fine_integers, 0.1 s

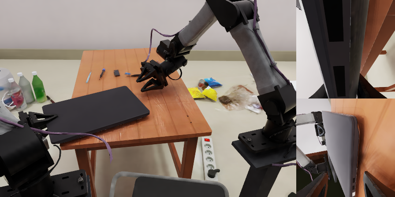R 368 -25 49, -20 90 -38, 7 -37 -93, 44. L 281 293 12, 32 -95 -3, -1 2 -100, 24. Camera -354 182 465, 80 -26 -54, -30 -95 1
36777,-2464,4857,-19524,-2012,1539,4361,28085,29252,1242,-3475,20700,-20188,2409

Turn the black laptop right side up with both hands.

36787,-2511,4971,-19544,-1980,1494,4760,28079,29251,1265,-3449,20699,-20176,0
